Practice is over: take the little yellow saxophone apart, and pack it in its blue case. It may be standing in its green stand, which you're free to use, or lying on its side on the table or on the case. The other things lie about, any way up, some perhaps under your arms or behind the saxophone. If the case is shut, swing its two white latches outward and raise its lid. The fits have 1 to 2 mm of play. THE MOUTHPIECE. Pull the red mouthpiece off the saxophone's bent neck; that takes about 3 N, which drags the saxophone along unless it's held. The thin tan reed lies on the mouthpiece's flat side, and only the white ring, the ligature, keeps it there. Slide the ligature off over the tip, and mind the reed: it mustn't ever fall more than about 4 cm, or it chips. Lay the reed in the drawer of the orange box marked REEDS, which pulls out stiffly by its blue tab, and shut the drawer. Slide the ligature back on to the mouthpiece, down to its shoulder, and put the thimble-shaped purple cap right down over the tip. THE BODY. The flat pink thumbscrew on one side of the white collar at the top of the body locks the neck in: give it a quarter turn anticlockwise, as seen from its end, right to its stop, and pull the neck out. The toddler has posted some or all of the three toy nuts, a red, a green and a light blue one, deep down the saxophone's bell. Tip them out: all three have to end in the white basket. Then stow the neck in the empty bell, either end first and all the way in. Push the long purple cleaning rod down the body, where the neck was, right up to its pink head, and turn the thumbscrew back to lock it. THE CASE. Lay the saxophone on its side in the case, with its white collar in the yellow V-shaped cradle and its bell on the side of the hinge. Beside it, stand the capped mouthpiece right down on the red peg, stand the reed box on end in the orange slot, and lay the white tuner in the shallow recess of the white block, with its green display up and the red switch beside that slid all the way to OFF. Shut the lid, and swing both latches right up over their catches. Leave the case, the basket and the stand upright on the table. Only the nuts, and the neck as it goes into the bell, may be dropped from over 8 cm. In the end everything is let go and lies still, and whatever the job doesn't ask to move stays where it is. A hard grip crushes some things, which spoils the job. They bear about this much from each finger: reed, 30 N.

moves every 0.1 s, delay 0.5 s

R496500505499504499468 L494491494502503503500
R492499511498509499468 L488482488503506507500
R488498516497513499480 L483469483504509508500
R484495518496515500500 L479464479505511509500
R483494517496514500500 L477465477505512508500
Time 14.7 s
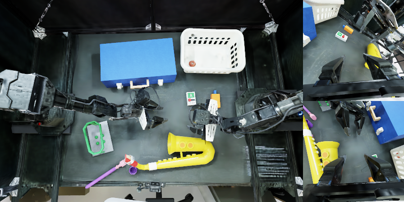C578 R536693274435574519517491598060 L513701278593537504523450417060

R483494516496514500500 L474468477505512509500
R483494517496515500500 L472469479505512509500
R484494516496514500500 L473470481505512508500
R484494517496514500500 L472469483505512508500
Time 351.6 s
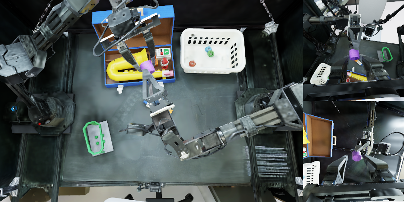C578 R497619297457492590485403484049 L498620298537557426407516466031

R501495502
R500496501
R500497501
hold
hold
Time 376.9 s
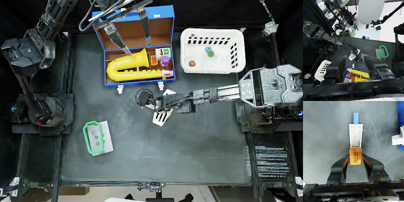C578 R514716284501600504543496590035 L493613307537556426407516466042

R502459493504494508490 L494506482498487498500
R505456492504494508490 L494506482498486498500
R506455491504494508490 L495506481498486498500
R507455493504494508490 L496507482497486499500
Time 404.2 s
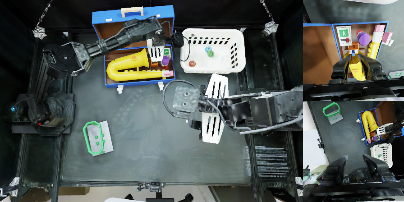C578 R526629273462590519520488597050 L498697346499600502506502400024

L471423492504501491500
L466427496504501491500
L462430500504500491500
L456438511504499490500
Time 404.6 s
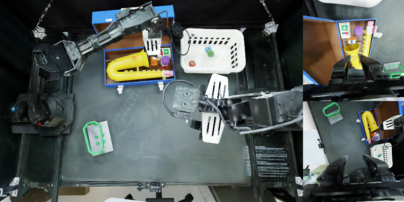C578 R526629273462590519520488597050 L495680344499600501506501400024

L452446520504499490500
L456465530503499491500
L463480534503499492500
L469491535503500492500
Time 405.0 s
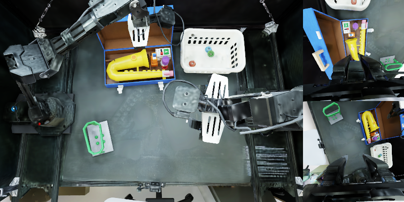C578 R526629273462590519520488597050 L488657341508600505505505400024

L479492522503500494500
L492497524503499494500
L503501528503500493500
L507506535503500492500
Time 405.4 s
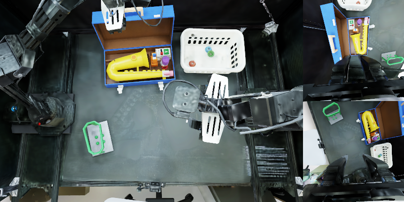C578 R526629273462590519520488597050 L474641346518598508506507400024

L503504527502499495500
L507503522502500496500
L511504518502500497500
L514504517502500497500
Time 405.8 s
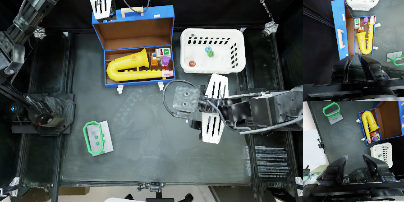C578 R526629273462590519520488597050 L468641357525596511506510401024

L511502516502500497500
L507498512
L504499509
L503499508
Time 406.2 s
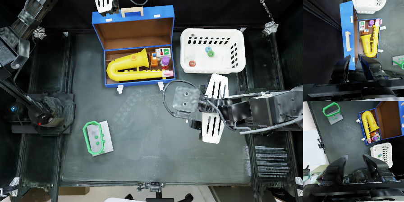C578 R526629273462590519520488597050 L470645366530595512507511401024

L503500508
L503500506
L503500506
L503499506
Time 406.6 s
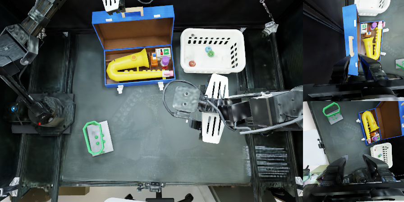C578 R526629273462590519520488597050 L474648369531594513507511401024

L502499506
L501497505
L500494503
L499492503
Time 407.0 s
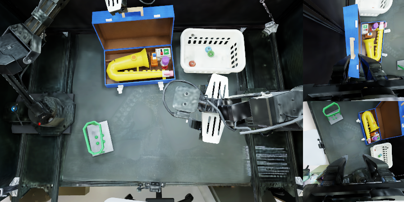C578 R526629273462590519520488597050 L475650371531594513507511401024

L499493503
L499493503
L499493503
L499493502
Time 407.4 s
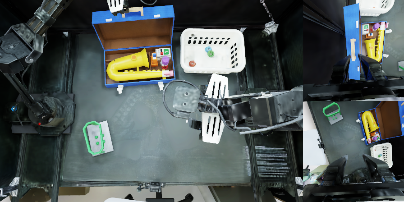C578 R526629273462590519520488597050 L476652372531594513507511401024

L499494502
L500496500
L500497500
L500497500
L499497499
hold
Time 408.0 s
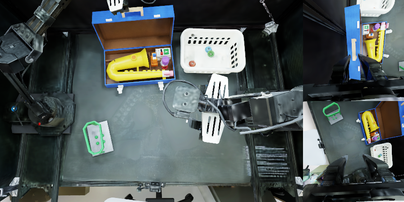C578 R526629273462590519520488597050 L476651373532594513507512401024

hold
hold
L503500499501500500506
L507500499502501499506
L509506500
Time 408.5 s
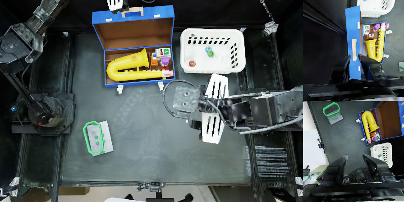C578 R526629273462590519520488597050 L476651373532594514507512401024

L509511500
L508514499
L506513498
L505514498
L505516498
L506517498
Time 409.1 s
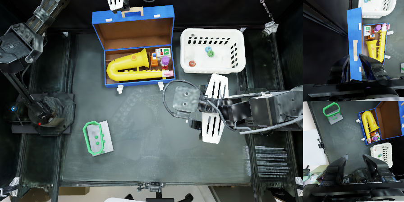C578 R526629273462590519520488597050 L477651374534593516508514401029

L506517498
L507518499
L506517498498501502500
L505514497
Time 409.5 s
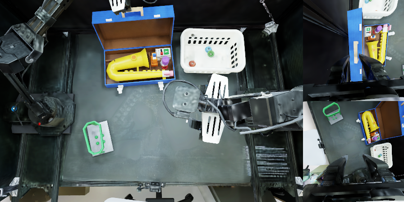C578 R526629273462590519520488597050 L478652374534592517508515401029

L504513497
L504512496
L504512497
L504512497
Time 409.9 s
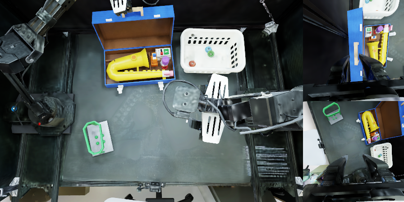C578 R526629273462590519520488597050 L479654375535592517508515401029

L503510497
L502505498
L501502499
hold
hold
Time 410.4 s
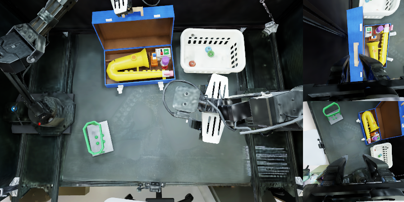C578 R526629273462590519520488597050 L480656375534593516508514401029

hold
L500500500500500500494
L500500500500500500494
L500500500500500500489
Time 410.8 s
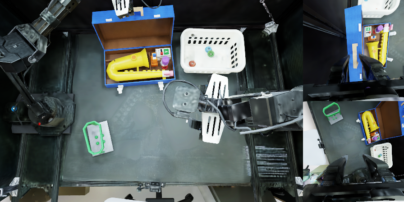C578 R526629273462590519520488597050 L480658374534593515507514401029

L500500500500500500492
L500500500500500500495
hold
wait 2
L501498490505500501500
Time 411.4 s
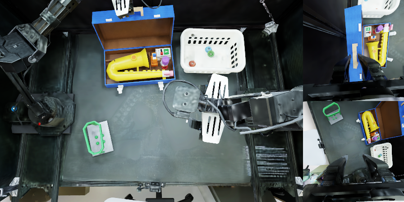C578 R526629273462590519520488597050 L480658374534593515507514401021

L501496479509500501500
L503490465514500500500
L504486458517500499500
L503488463515501499500
L501493464515501499500
L499496465516500499500
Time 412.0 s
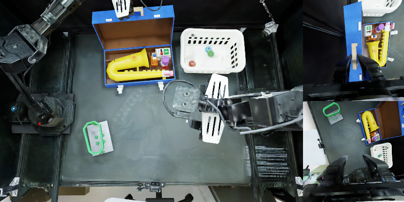C578 R526629273462590519520488597050 L480659374532593516507514401017

L500497468515500500500
L501500467516501500500
L500504466516500500500
L501504470515500500500
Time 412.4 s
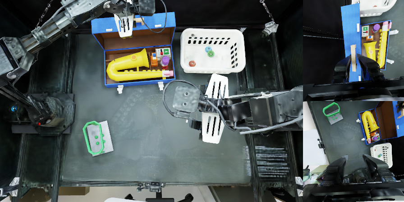C578 R526629273462590519520488597050 L482659360530590532506532405017

L501507470515501500500
L500510471517500500500
L500509474515501500500
L501512474516501501500
